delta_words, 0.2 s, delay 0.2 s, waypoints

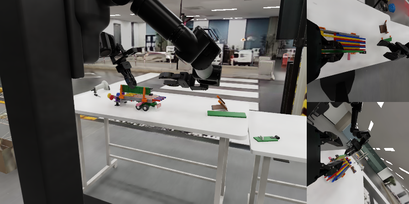R 54 212 1228, -87 7 49, 42 62 66, 59. L -121 268 1304, 45 86 -23, -46 1 -89, 9. Camera 412, 0 27 96, 100 0 0

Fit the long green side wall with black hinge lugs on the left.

R right 0 cw 1 tipright 1 open 1 L left 1 down 10 tipaway 0 close 9
